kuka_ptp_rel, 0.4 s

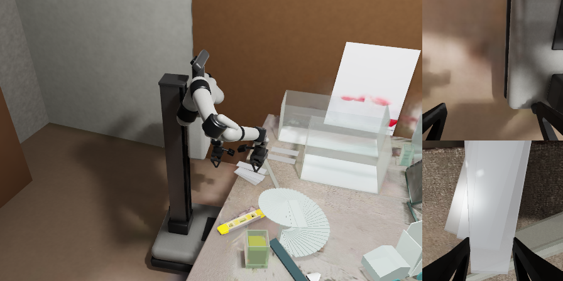R joints -68 58 -85 -117 -34 -22 -67, 355 -130 55, -4 -7 -100, 20 98 -7, 43. L joints 59 60 6 -117 48 40 14, 74 304 -278, 1 0 -100, 0 -100 0, 89. Torso joints 585. Base. Camera 432 -1647 1249, -17 81 -56, 98 20 0

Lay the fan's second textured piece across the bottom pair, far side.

R: PTP_REL {A1 -0.05, A2 -0.01, A3 0.19, A4 -0.14, A5 1.32, A6 1.50, A7 -0.79}
R: GRIP(0.1)
L: GRIP(89.6)
